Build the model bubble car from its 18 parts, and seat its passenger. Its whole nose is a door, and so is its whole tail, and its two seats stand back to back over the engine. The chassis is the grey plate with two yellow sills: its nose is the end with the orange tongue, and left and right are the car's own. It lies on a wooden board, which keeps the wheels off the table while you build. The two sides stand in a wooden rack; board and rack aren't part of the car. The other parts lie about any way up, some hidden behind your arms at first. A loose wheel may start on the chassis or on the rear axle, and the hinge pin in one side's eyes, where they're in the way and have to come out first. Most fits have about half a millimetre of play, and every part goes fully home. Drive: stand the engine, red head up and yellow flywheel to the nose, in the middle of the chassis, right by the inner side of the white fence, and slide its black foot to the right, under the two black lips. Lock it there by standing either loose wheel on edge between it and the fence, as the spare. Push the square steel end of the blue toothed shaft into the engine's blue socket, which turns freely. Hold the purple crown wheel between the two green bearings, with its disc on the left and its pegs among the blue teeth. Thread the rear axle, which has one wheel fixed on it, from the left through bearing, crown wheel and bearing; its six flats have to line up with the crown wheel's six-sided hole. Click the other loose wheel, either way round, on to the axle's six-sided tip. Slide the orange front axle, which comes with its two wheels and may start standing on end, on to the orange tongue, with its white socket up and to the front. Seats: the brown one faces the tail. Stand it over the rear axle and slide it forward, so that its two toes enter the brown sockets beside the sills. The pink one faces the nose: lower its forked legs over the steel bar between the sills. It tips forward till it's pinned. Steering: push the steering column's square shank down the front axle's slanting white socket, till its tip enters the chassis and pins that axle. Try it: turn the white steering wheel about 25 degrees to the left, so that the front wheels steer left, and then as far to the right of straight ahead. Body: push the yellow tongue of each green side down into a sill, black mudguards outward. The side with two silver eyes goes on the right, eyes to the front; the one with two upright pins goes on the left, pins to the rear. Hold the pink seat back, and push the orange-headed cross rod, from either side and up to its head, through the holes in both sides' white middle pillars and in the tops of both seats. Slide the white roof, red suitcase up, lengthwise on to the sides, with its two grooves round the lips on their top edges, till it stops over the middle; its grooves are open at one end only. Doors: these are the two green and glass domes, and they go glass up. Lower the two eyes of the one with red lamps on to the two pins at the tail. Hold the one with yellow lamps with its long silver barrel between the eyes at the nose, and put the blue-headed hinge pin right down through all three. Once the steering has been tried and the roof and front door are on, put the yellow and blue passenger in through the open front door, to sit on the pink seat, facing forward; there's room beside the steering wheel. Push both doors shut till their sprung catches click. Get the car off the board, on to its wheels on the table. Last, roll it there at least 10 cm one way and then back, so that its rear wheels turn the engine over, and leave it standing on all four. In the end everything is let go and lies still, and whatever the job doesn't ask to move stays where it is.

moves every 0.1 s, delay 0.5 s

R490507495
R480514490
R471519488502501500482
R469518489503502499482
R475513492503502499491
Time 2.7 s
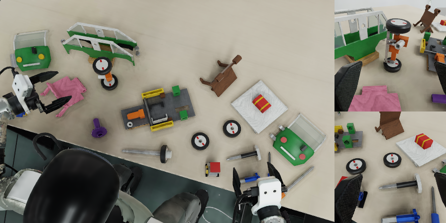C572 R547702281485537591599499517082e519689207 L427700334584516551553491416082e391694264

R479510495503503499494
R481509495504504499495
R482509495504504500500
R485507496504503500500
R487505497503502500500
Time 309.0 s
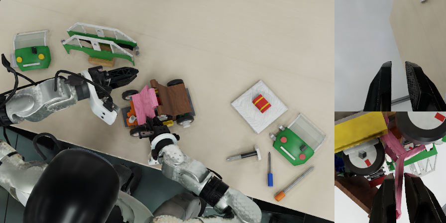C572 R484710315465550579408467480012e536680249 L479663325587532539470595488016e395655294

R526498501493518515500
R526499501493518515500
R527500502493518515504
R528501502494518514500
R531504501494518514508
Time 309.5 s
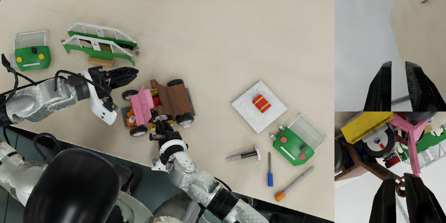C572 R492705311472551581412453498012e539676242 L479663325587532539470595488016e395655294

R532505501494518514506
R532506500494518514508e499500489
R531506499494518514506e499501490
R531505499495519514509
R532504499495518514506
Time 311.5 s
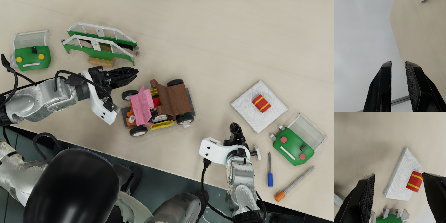C572 R540714304505569572520429567054e539669227 L479663325587532539470595488016e395655294

R521503483499518515500e497504491
R519502483500517516500e496504490
R519501483500517516500
R517499482501517515500
R514499483501516515500
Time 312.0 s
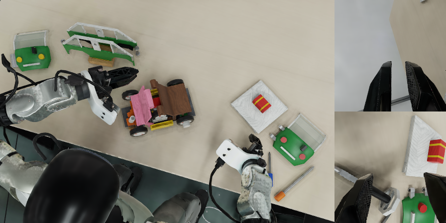C572 R549717298507574567552440561058e538668223 L479663325587532539470595488016e395655294

R511499488501512510500
R509498490501511509500
R508499488501510510500
R508499487501510510500
R507498491501508507500
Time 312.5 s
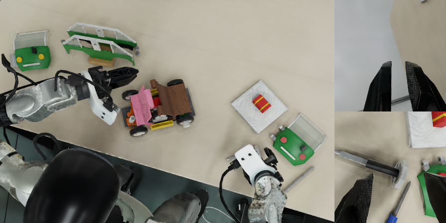C572 R556719290505576565578456544058e536669219 L479663325587532539470595488016e395655294

R505498492501507506500
R504498491501508507500
R504498489501509508500
R504497490501509508500
R502497494501505506500
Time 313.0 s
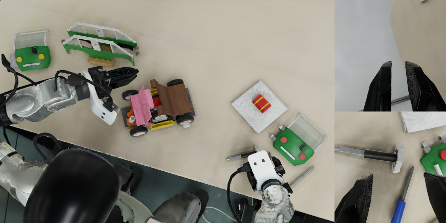C572 R559718286504575566590468531058e535669217 L479663325587532539470595488016e395655294

R502499496501503503500
R502501496
R503501496
R503501497
R502501497
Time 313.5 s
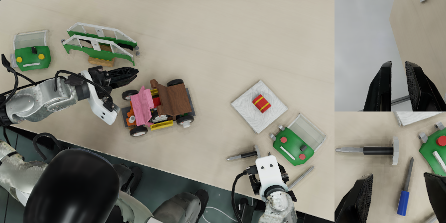C572 R559717283503574567595478521058e534669215 L479663325587532539470595488016e395655294

R502501497
R502500499
hold
hold
hold
